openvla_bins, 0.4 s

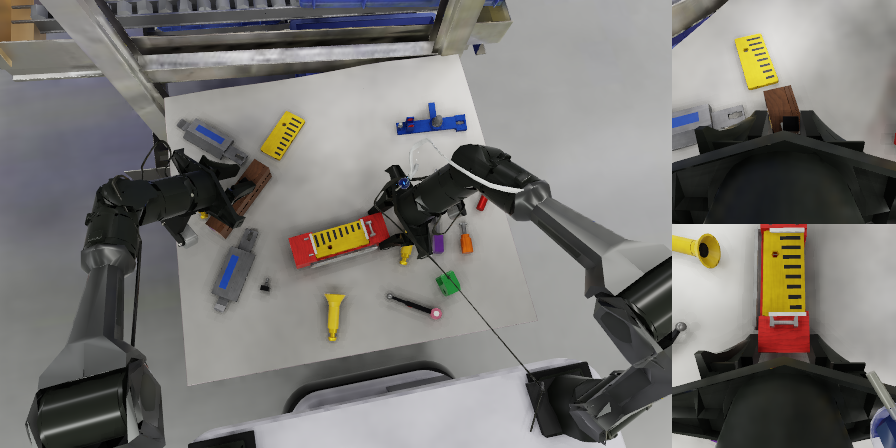R 80 6 756, -53 38 76, -29 -92 26, 50. L -165 -76 735, 53 -26 81, 67 71 -21, 29. Camera 750, 1 -27 -96

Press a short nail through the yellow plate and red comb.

128 128 128 128 128 128 23 128 128 128 128 128 128 86
